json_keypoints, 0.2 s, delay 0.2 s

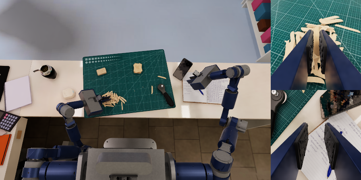R 506 -376 126, 26 31 -91, 74 -68 -2, 22. L 400 139 45, 36 -69 -63, -88 -47 1, 7. Camera 70 -22 1127, 34 -1 -94, 1 -100 2
{"right": {"points": [473.9, -412.6, 235.3, 490.3, -361.4, 126.0, 521.1, -389.7, 125.4]}, "left": {"points": [357.0, 221.0, 120.8, 388.3, 132.2, 45.2, 412.2, 144.9, 45.0]}}

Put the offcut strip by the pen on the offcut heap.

{"right": {"points": [473.4, -414.9, 231.7, 489.3, -363.9, 122.2, 520.2, -392.7, 121.4]}, "left": {"points": [356.4, 221.1, 118.6, 380.2, 128.4, 43.0, 418.8, 149.0, 42.5]}}
